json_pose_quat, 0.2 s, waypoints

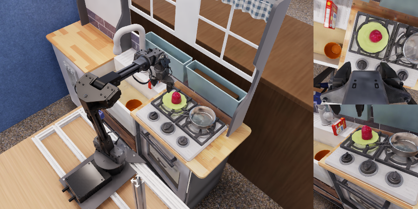R 284 70 147, 19 5 -98, 28 -96 1, 55. Camera -178 -424 825, 43 49 -76, 75 -66 0
{"arm": {"position": [0.284, 0.070, 0.147], "rotation": [0.010, -0.985, -0.143, -0.097], "gripper": 0.055}}

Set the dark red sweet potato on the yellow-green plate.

{"arm": {"position": [0.282, 0.070, 0.148], "rotation": [0.008, -0.985, -0.142, -0.098], "gripper": 0.056}}
